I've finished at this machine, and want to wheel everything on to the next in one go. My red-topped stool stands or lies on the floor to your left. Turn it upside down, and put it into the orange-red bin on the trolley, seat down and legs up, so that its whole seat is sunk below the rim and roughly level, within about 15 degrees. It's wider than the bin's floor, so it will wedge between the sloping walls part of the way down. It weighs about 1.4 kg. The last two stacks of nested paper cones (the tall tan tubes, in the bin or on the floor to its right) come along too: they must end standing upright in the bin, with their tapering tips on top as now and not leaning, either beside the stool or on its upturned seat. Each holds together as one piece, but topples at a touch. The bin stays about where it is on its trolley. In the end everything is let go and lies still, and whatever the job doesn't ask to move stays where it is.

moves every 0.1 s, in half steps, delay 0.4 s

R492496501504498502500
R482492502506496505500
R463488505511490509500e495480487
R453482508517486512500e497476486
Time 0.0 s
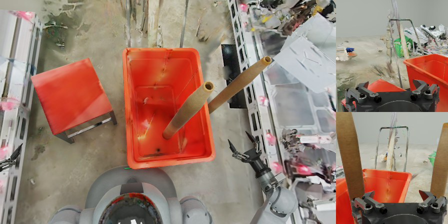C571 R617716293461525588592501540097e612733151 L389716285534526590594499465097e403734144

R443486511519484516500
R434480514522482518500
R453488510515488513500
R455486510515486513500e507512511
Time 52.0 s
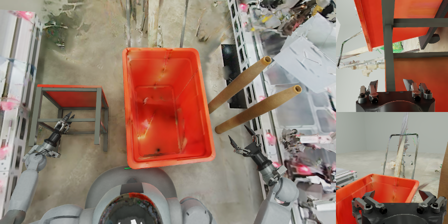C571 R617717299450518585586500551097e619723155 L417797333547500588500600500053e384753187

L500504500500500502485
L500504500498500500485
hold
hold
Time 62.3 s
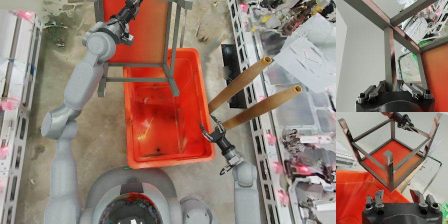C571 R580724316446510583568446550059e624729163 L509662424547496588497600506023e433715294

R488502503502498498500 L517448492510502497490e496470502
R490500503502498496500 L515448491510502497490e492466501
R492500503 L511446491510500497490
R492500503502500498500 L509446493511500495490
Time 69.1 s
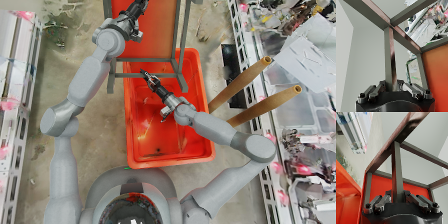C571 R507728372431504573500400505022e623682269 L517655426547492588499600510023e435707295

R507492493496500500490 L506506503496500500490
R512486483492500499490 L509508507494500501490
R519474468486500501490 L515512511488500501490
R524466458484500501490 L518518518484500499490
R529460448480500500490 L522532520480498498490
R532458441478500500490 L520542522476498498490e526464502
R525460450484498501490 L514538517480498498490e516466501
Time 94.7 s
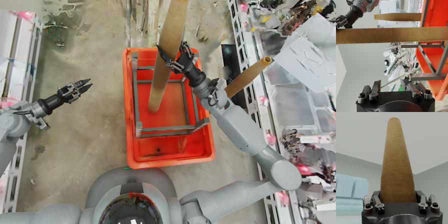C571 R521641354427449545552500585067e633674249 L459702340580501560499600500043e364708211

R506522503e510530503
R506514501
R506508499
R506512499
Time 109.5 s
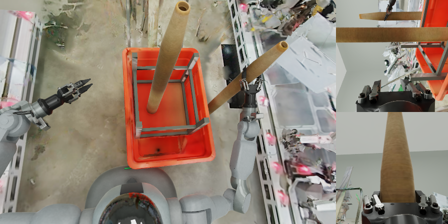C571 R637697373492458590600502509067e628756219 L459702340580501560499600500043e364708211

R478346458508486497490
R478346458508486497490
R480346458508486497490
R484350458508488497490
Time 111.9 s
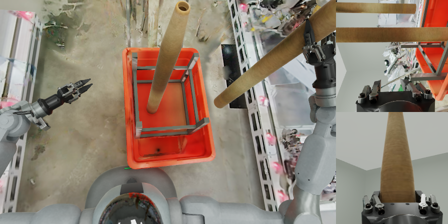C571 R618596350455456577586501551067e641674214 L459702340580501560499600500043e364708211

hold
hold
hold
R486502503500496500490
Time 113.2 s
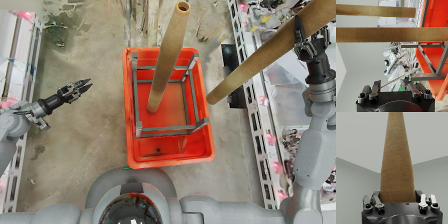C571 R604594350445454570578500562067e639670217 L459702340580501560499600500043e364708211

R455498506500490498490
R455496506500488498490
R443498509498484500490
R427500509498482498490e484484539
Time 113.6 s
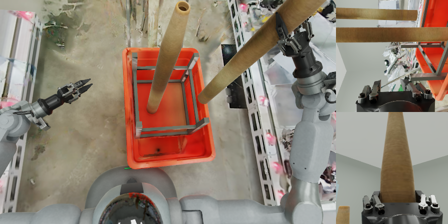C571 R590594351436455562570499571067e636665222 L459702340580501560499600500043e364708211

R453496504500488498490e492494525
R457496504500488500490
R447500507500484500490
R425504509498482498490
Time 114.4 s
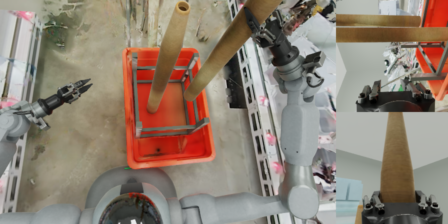C571 R568594353423457548553499585067e631659232 L459702340580501560499600500043e364708211

R476568504496492500490
R496568504e522538500
R504578504e526546498
R506552505
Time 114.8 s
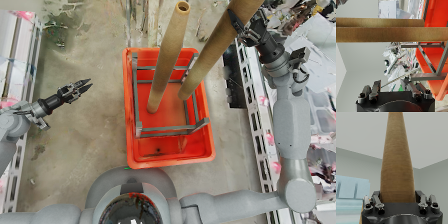C571 R559599354420457542547498588067e630659236 L459702340580501560499600500043e364708211

R504544498
R504558498
R506582505
R505558507
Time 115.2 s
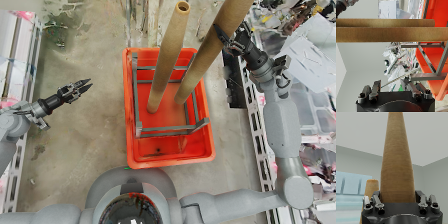C571 R557613355419458541546498589067e633664237 L459702340580501560499600500043e364708211

R504552504
R502562500
R502584504
R504558504
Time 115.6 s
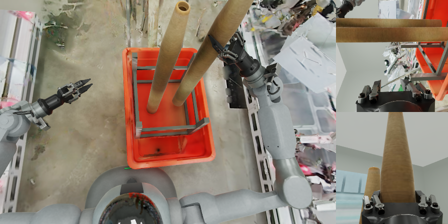C571 R557624354419457540546498589067e636669236 L459702340580501560499600500043e364708211

R502548500e510528501
R502550500e510530501
R504556502
R502544500
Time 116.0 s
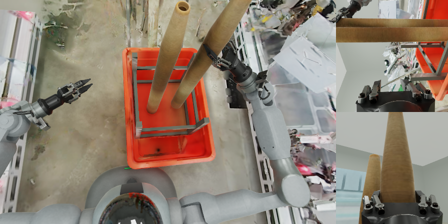C571 R557635355419457541546498589067e637673236 L459702340580501560499600500043e364708211

R500534498
R502534500
R502528502
R502524502
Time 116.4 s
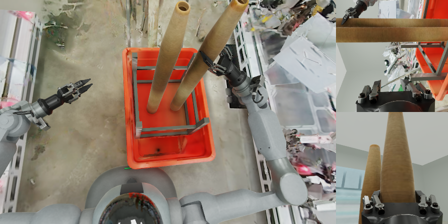C571 R557644355419457541546498589067e639677236 L459702340580501560499600500043e364708211

R500520500
R500520500
R500518500
R502518502
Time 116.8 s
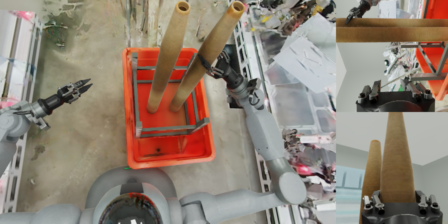C571 R557649354419457540546498589067e639679236 L459702340580501560499600500043e364708211

R502518500
R502514502
R502510502
R500510502
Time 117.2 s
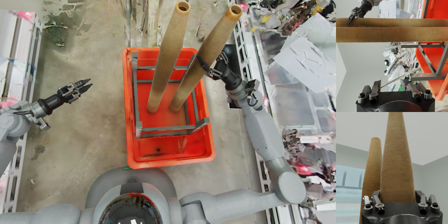C571 R557651354419457540546498589067e640679236 L459702340580501560499600500043e364708211

R500510502
R500510502
R500508502
R500508502
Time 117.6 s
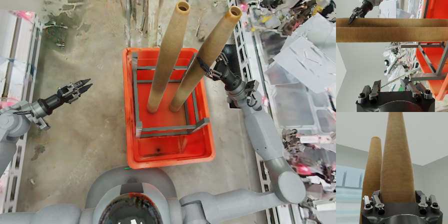C571 R557652354419457540546498589067e640680236 L459702340580501560499600500043e364708211

R500508500
R500506500
R500506502
R498506502
R498506500
R498506500
R498504500
R498504500
R498504500
R498504500
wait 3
R500502500500500500531
R500502500500500500531
R502500500502500500527
R504490500504500500510
R504490500
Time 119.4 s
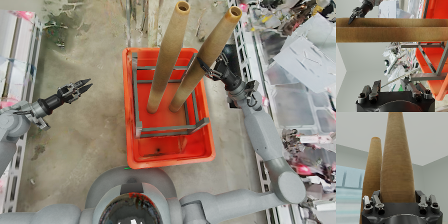C571 R557652354419457540546498589068e640680236 L459702340580501560499600500043e364708211

R502492500
R500494500
R500496500
R519498492
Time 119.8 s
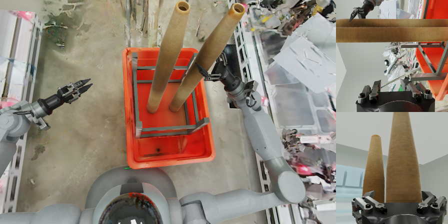C571 R557654354419457540545499589097e640680236 L459702340580501560499600500043e364708211

R536500483
R559500475
R569502470
R556500479
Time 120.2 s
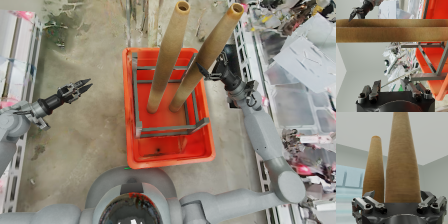C571 R557653354419457540545498589097e640680235 L459702340580501560499600500043e364708211

R556500479
R559500471
R567498472
R546500482
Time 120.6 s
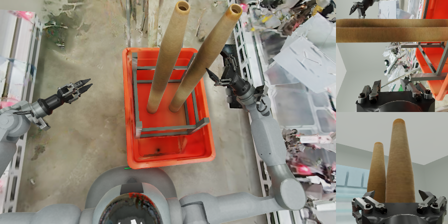C571 R567653349419457540545498589097e643686230 L459702340580501560499600500043e364708211

R538500485
R534502485
R536500485
R527498488
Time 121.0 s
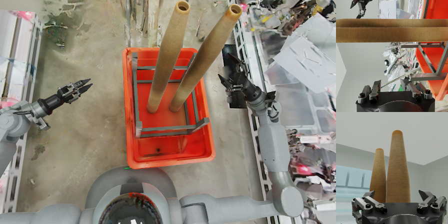C571 R578653344419457540545498589097e645694224 L459702340580501560499600500043e364708211

R523498490
R519500492
R515500493
R513498493
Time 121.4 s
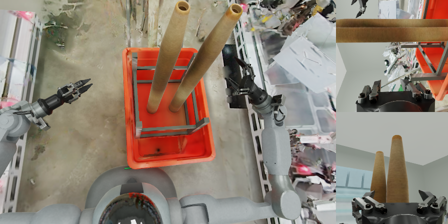C571 R584653341419457540545498589097e645698221 L459702340580501560499600500043e364708211

R513498493
R513500495
R513500495
R508500497
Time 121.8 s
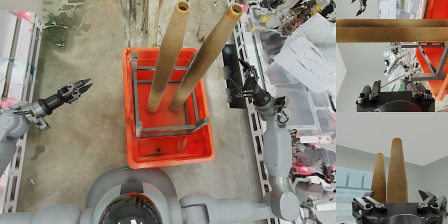C571 R587653340419457540545498589097e646701220 L459702340580501560499600500043e364708211

R504498498
hold
hold
hold
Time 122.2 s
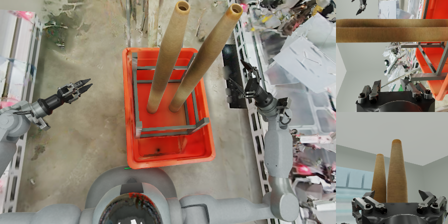C571 R589653339419457540545498589097e646702220 L459702340580501560499600500043e364708211

hold
hold
hold
hold
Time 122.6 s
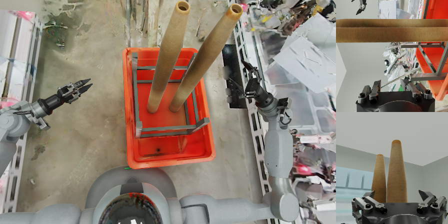C571 R589653339419457540545498589097e646702220 L459702340580501560499600500043e364708211

hold
hold
hold
hold
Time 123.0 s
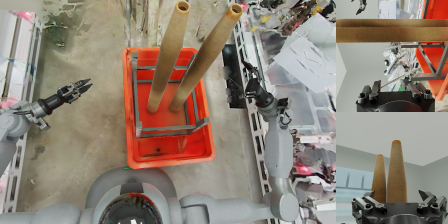C571 R589653339419457540545498589097e646702220 L459702340580501560499600500043e364708211

hold
hold
hold
hold
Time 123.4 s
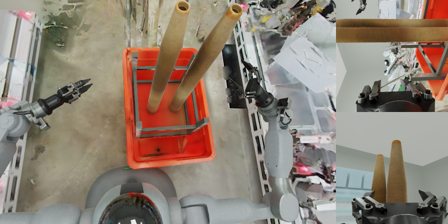C571 R589653339419457540545498589097e646702220 L459702340580501560499600500043e364708211

done
